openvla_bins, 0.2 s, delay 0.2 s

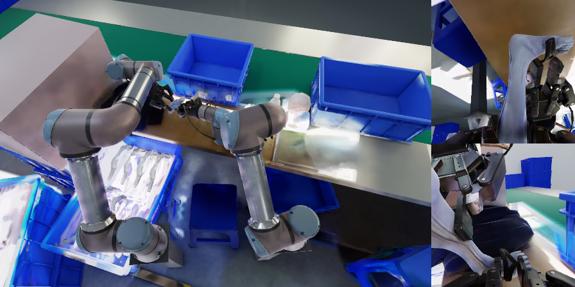R -202 -200 1222, -80 -25 55, 55 -66 50, 22. L -217 -188 1131, 73 63 25, 54 -76 36, 37. Camera 1066, -1 -53 -85

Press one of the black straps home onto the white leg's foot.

134 128 124 128 128 128 52 128 128 128 128 128 128 58
